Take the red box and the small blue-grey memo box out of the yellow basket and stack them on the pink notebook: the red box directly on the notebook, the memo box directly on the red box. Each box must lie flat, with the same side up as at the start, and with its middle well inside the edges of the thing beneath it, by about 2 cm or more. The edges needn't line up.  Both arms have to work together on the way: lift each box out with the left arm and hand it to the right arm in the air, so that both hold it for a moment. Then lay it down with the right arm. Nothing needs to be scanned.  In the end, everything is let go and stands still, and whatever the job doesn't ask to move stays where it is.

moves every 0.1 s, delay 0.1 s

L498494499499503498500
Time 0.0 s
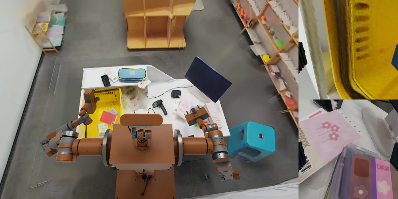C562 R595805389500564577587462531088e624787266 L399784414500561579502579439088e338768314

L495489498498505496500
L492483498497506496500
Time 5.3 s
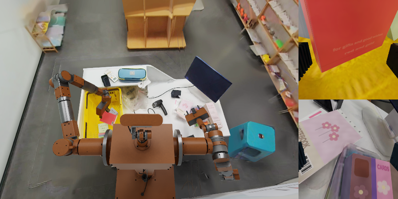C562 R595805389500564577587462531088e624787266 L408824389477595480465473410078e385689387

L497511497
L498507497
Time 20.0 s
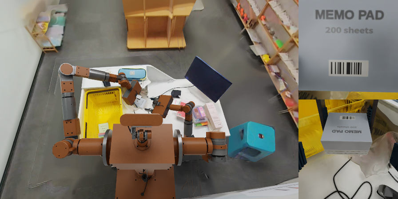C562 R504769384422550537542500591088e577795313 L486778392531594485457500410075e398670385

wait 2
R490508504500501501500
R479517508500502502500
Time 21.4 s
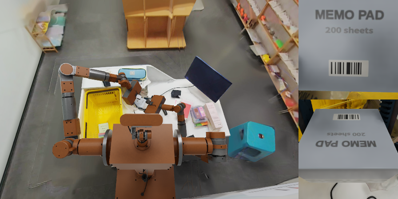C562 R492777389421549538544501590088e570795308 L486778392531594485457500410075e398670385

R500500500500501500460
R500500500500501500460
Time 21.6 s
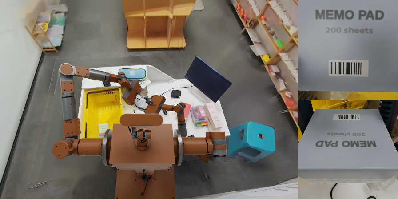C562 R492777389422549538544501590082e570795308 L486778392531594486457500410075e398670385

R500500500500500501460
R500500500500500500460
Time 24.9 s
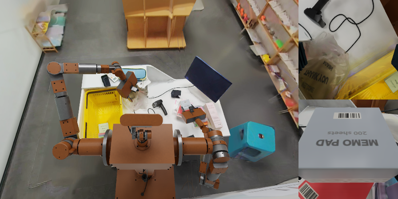C562 R583805396477550584596501526075e592791259 L479757395530594485457500410088e388661380

R502502500
hold
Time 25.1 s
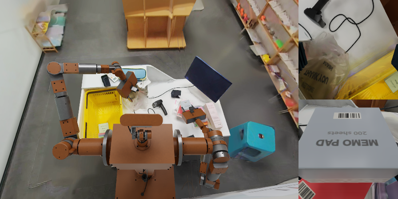C562 R583807396477550583597501526075e592791259 L479757395530594485457500410088e388661380

hold
R500510499
R500519498
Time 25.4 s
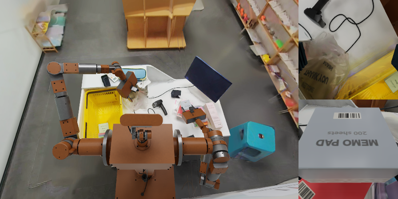C562 R584807396477550584597501526075e593791258 L479757395530594485457500410088e388661380

R499521497500501500490
R499519498
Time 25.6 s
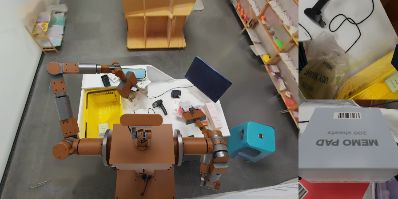C562 R585812396478550584597500525075e593791257 L479757396531594485457500410088e388661380

R499514498
R500508498
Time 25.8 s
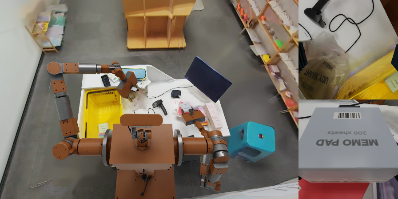C562 R585815395479550584597500525075e593790255 L479757396531594485457500410088e388661380

R500504499
hold
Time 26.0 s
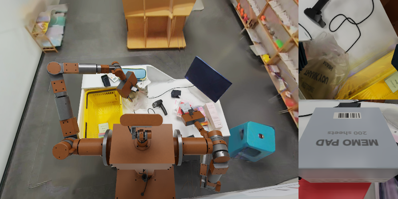C562 R584817395478550584597500525075e593790255 L479757396530594485457500410088e388661380

hold
hold
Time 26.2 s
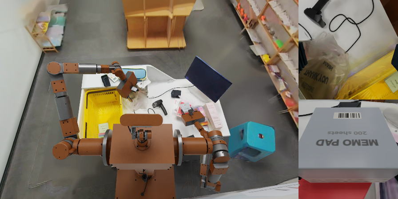C562 R584817395478550584597500525075e593790255 L479757396530594485457500410088e388661380

R499500500500500501514
R500500500500500500514
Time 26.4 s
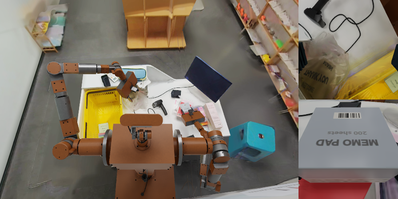C562 R584817395478550584597501525075e593790255 L479757396530594485457500410088e388661380

R500500500500500500512
hold
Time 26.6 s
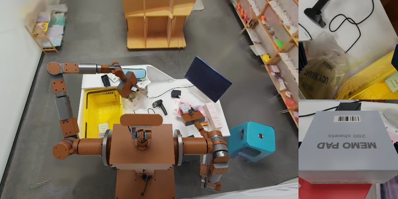C562 R584817395478549584597501525087e593790255 L479757396530594485457500410088e388661380

hold
hold
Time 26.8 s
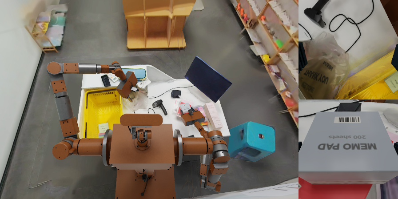C562 R584817395478549584597501525088e593790255 L479757396530594485457500410088e388661380

R501492496
R502485493
R503478491498500499500
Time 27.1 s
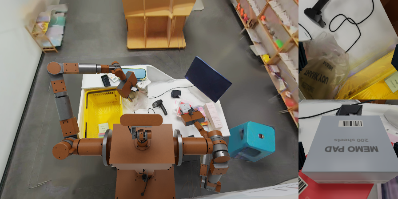C562 R583815394477549584597501525088e593790254 L479757396530594485457500410088e388661380

R503472490497500499500
R503467492496500499500
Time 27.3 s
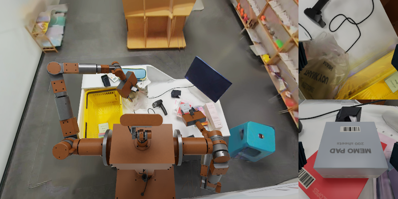C562 R584809391478551583597501525088e593789254 L479757396530594485457500410088e388661380

R503465493494500498500
R503466497494501498500
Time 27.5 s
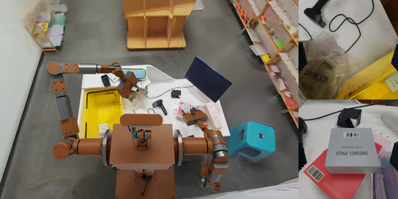C562 R584805389477555581597502526088e593790255 L479757396530594485457500410088e388661380

R502470499494500498500
R501483501
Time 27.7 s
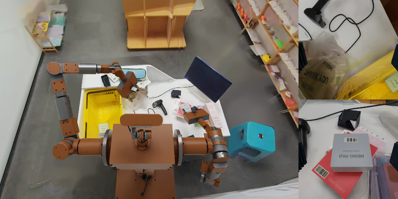C562 R585796387479561577597502526088e595793264 L479757396530594485457500410088e388661380

R502494503
hold
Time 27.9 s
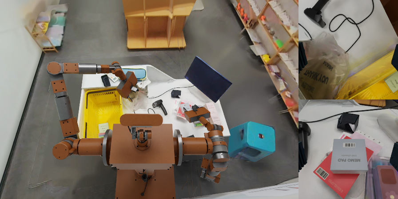C562 R585793388479561576597501526088e597794269 L479757396530594485457500410088e388661380

hold
hold
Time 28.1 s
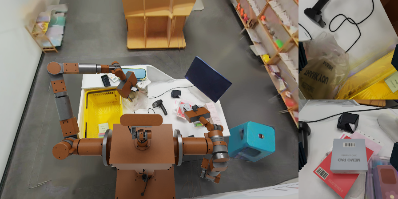C562 R585793388479561576597501526088e597794269 L479757396530594485457500410088e388661380

hold
hold
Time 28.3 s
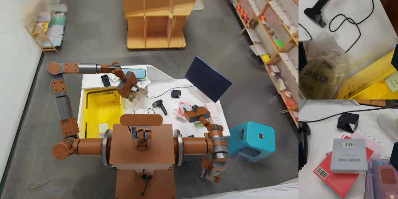C562 R585793388479561576597501526088e597794269 L479757396530594485457500410088e388661380

hold
hold
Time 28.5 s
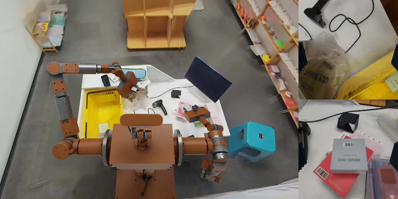C562 R585793388479561576597501526088e597794269 L479757396530594485457500410088e388661380

hold
hold
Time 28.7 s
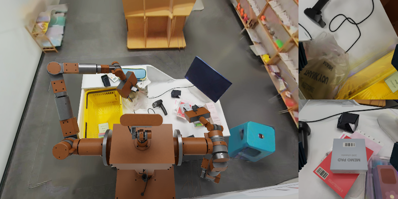C562 R585793388479561576597501526088e597794269 L479757396530594485457500410088e388661380

hold
hold
